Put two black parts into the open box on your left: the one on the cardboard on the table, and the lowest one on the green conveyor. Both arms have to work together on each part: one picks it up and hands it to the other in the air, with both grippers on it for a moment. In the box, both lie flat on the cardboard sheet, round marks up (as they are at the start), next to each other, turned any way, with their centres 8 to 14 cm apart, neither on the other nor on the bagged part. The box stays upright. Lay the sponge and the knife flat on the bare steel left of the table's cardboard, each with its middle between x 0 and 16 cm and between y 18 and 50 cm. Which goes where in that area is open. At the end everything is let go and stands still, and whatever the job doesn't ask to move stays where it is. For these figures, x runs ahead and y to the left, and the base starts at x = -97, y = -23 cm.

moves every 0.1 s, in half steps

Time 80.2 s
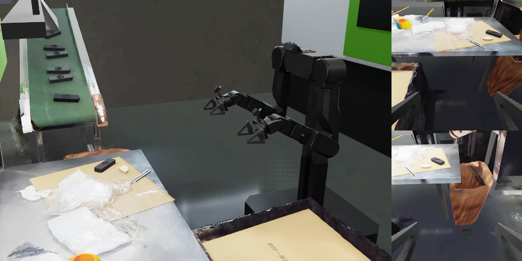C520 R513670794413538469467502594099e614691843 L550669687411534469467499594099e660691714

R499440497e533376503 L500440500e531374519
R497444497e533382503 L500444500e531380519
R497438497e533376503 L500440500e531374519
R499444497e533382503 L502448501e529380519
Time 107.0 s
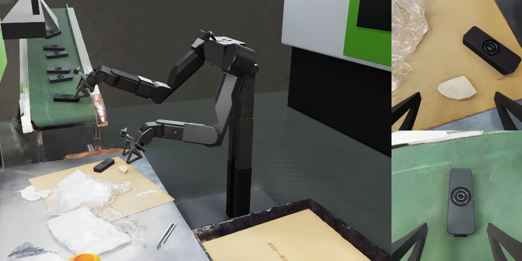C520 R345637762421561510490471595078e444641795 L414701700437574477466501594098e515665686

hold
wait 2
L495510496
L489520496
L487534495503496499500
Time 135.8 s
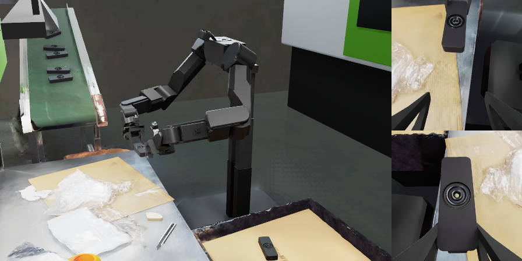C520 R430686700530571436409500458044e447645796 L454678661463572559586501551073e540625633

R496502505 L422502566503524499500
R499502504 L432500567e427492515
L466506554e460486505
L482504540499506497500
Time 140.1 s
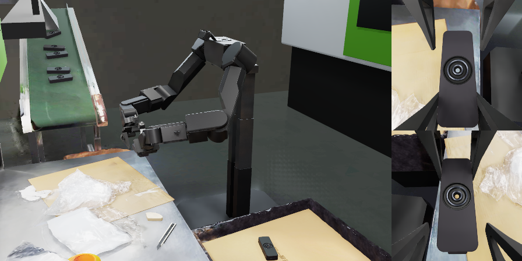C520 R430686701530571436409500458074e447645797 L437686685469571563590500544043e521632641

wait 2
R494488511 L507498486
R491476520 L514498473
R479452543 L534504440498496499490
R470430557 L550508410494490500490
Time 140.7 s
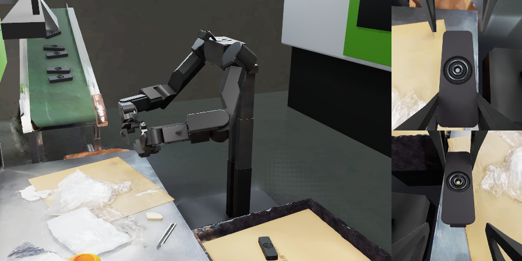C520 R429682705531571437409502458074e446645800 L439686683469569565590500543043e522632640

R464428560 L567516398494464498490
R466432554 L574518409497446497490
R476444534 L590518436499446497490
R481458523 L587514445497446501490
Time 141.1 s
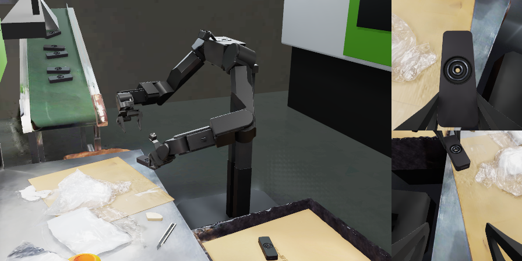C520 R423671716530571436409501459074e443642810 L452691663450571549569498572043e545630635

R495476509 L583506449497448503490
R497488501 L583506449499446502490
R499492497 L581504450499446502490
R501492498 L580504452500448500490e582460503
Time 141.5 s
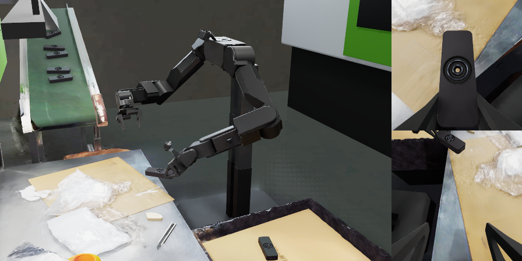C520 R422669717530571436409501459074e443641811 L469697647432571518525499597043e570626636

R501492498 L578504451498448499490e570464505
R499492497 L577504448496448501490
R499494497 L574506452501446503490
R498496499 L573508453502446501490
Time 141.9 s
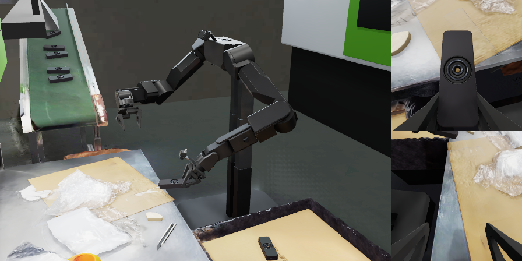C520 R422668717529571436409500458074e442641811 L484700635431572491488501599043e581622638

L568506450499444502490
L564510461502442505490
L568518462504442506490
L568516458502442505490
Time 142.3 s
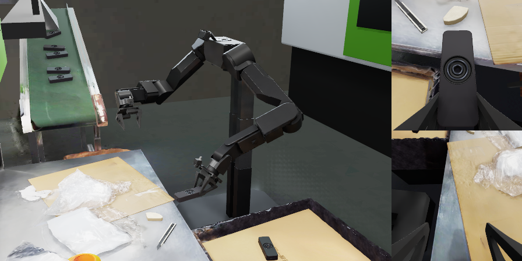C520 R422668717529571436409500458074e442641811 L501704620444572459443502582043e591627646

L570514450501440504490
L569514448501440504490
L574520445501440503490
L579522438501438503490
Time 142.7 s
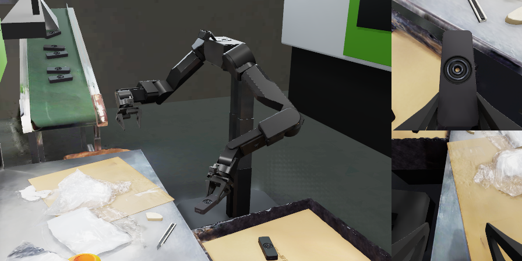C520 R422668717529571436409500458074e442641811 L517707609466571439414502551043e594635655

L575522437499436502490
L563518435499436504490
L553526440500438506490
Re494490504 L553534444499436504490
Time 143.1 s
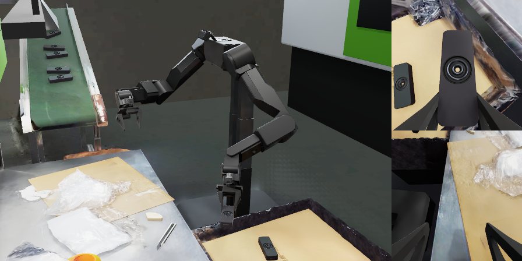C520 R422668717529571436409500458074e442641811 L530711598491570430401502514043e592643661

Re494490504 L549562456501448503490
R499498504 L542582464501462503490
R497494501 L541600478503478499490
R500494500 L529608491504490499490
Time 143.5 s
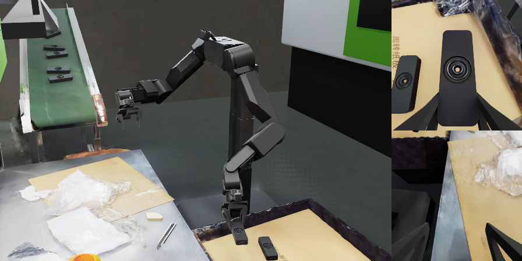C520 R422669717530571436409500458074e442640812 L538726589508569428401500489043e581653664

R500494500 L518592502504494499490
R500496500 L511574506503494497490
L500550506
L493538508
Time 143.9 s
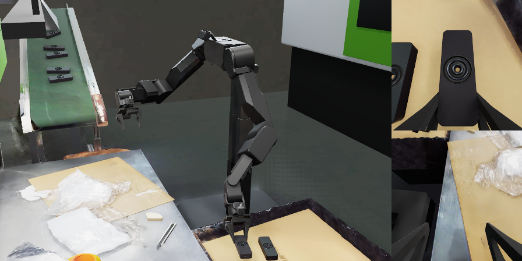C520 R422668717529571436409500458074e442640812 L541738588511570429401501485043e574657665

L491522507
L490512509
L487504506
L483502507
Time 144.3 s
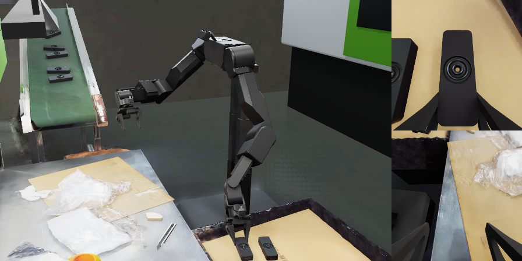C520 R422668717529571436409500458074e442640812 L542740588512570429401502485043e573657665

L483502505
L483502505
L487502506
L492500504
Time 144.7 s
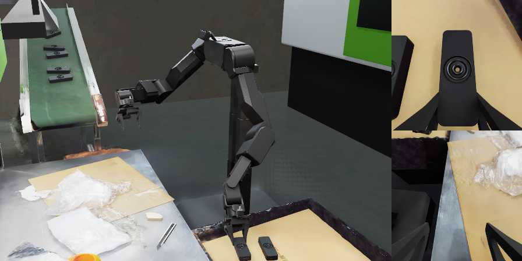C520 R422668717530571436409500458074e442640812 L541741589511570430401501485043e572658665

hold
L498498499
hold
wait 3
L498498499500500500524
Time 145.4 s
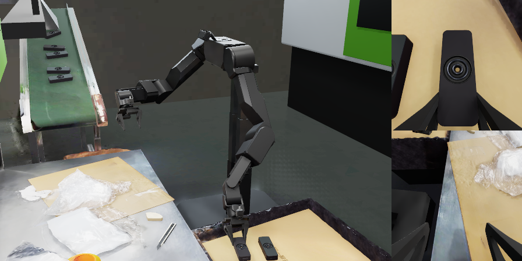C520 R422668717530571436409500458074e442640812 L540741589511570430401501485044e572658665

L500498500500500500524
L500498500502500501522
L502498501500500500505
L503496499
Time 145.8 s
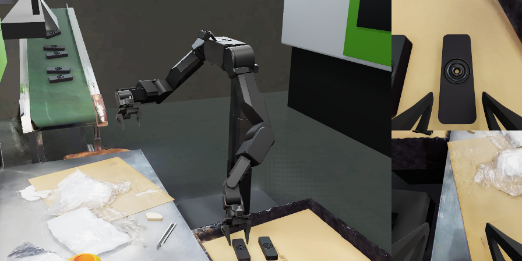C520 R422668717530571436409500458074e442640812 L540741589511570430401501485065e572658665

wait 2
L502486501
L502474501
L499442502
L502418501
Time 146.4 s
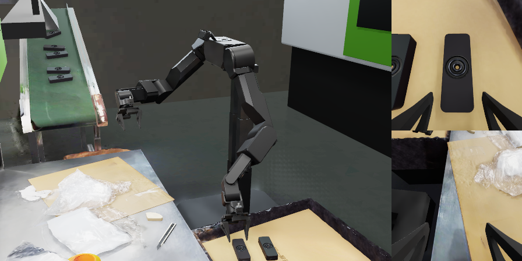C520 R422668717530571436409500458074e442640812 L540737592512572432401502485065e576657666

L495394502495504502500
L490372492492504504500
L485378488492506506500
L484396490492506504500
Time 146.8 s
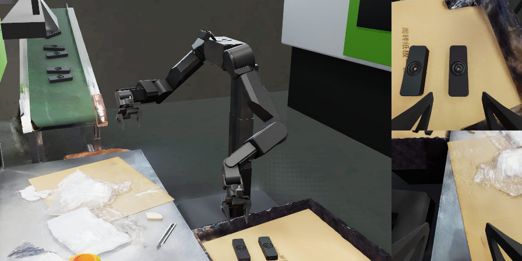C520 R422668717530571436409500458074e442640812 L540722595512573432401501485065e585653666

L492424493493504502500
L495442490493504502500
L502462488
L505472485494500498500
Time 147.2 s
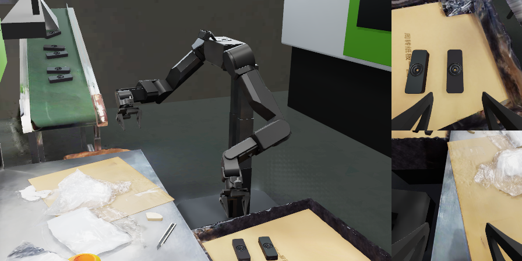C520 R422668717530571436409500458074e442640812 L538714597510572431401500486065e588650665

L508478484
L503480484
L503480484
L503480484
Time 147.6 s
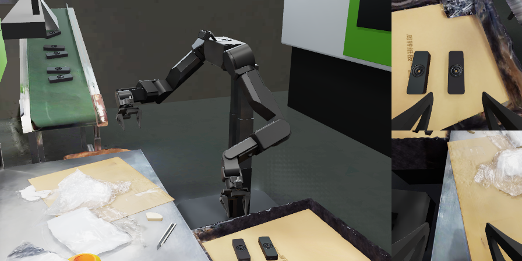C520 R422668717530571436409500458074e442640812 L538714596510572431401500485065e588650665

L502482488
L502490494
L504496499
L504498499
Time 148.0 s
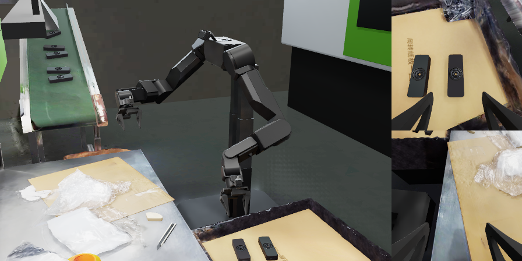C520 R422668717530571436409500458074e442640812 L539712595510571430401500486065e588649664

L503498499
hold
hold
hold
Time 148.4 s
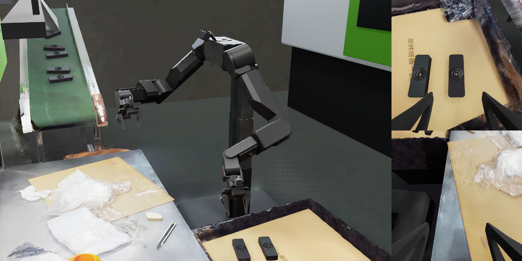C520 R422668717530571436409500458074e442640812 L539712595511571430401501486065e588649664

hold
hold
hold
hold
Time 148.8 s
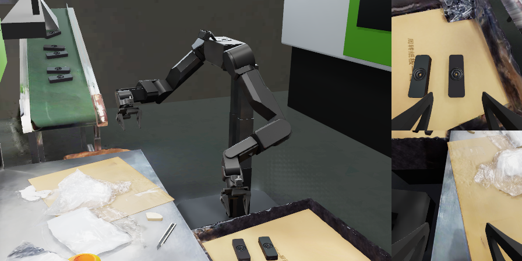C520 R422668717530571436409500458074e442640812 L539712595511571430401501486065e588649664

hold
hold
hold
hold
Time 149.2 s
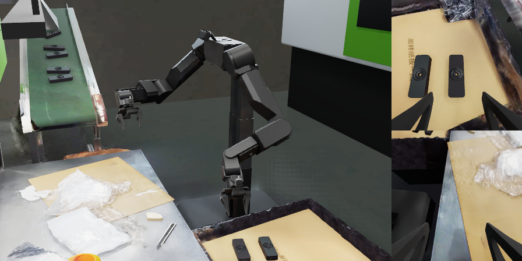C520 R422668717530571436409500458074e442640812 L539712595511571430401501486065e588649664

done
